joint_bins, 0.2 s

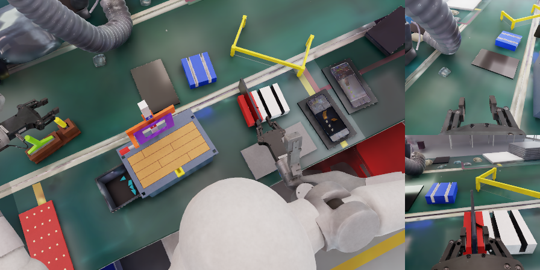R joints -47 71 -30 -132 25 -32 -65, 300 -273 100, 99 -7 -16, -8 -100 -1, 25. L joints -61 51 43 -55 -36 16 -76, 570 297 226, 42 -79 -45, -88 -47 0, 39. Camera 90 43 1037, 26 -12 -96, -42 -91 0

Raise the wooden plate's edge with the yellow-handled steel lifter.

128 128 128 128 128 128 128 93 106 121 166 133 125 135 130 144
